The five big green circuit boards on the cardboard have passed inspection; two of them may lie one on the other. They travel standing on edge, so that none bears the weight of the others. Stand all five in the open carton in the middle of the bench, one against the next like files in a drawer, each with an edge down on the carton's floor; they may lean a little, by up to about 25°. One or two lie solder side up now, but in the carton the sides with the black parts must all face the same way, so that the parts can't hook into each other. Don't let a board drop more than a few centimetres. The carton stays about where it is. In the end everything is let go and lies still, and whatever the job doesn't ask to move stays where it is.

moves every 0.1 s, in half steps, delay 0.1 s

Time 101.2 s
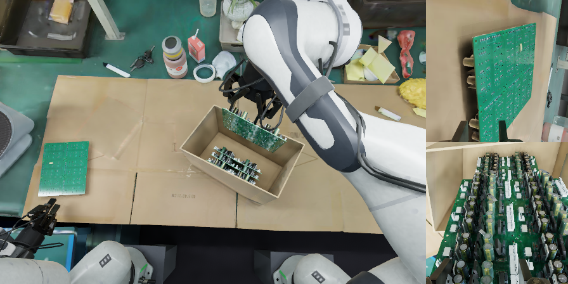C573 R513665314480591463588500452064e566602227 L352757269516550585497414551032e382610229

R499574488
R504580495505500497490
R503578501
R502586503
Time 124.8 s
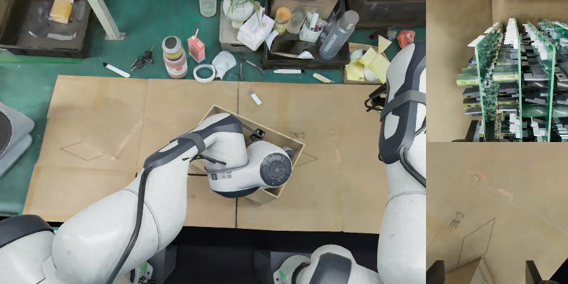C573 R610681319494600496555500416077e551603219 L522719313494592538451531418012e436603229

L503510505
L503510505
L503510505
L503510505
L503510505
L501508504
L501506504
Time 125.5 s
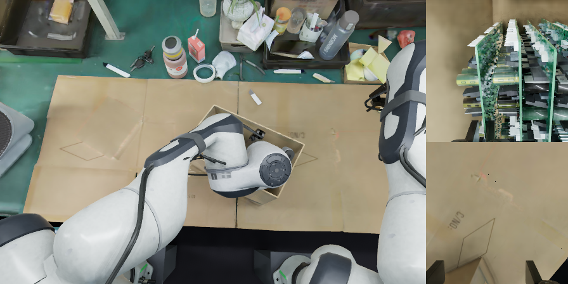C573 R610681319494600496555500416077e551603219 L522720313495592538452531418012e437603229

L499504503
L501504502
L501504502
L501504502
L501504502
L501504502
L501504502
L501504502
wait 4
L500504500499500498514
L500504500500500500511
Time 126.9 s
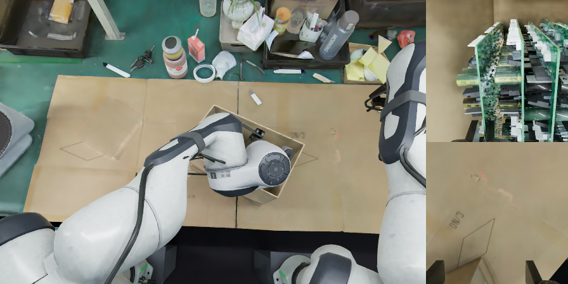C573 R610681319494600496555500416077e551603219 L522720313495592538452531418012e437603229

L500504500500500500511
L499504498
L498502497
L497500495
